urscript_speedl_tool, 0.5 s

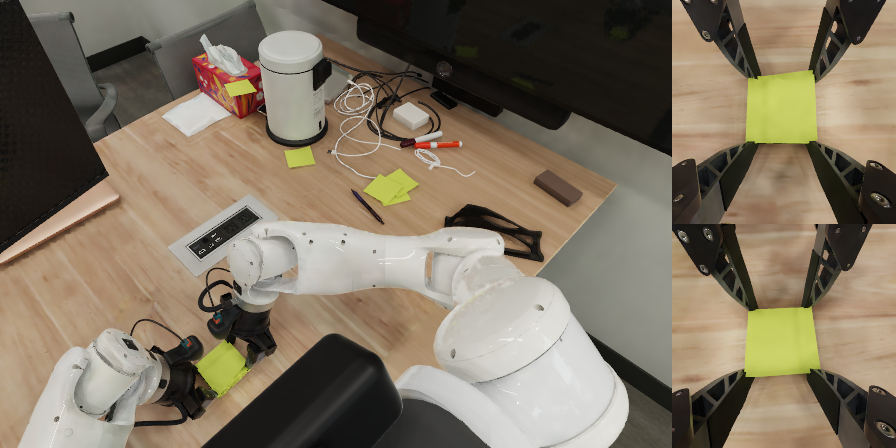R -180 797 341, -28 92 -27, -69 1 73, 57. L -244 800 280, 28 92 27, 69 0 -72, 56. Camera 815, 0 77 64, 100 0 0

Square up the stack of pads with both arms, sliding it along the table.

speedl(in_tool([0.018, 0.000, 0.010, 0.00, 0.00, 0.00]), a=5) # right
rq_move(78) # right
speedl(in_tool([-0.010, 0.000, -0.003, 0.00, 0.00, 0.00]), a=5) # left
rq_move(77) # left
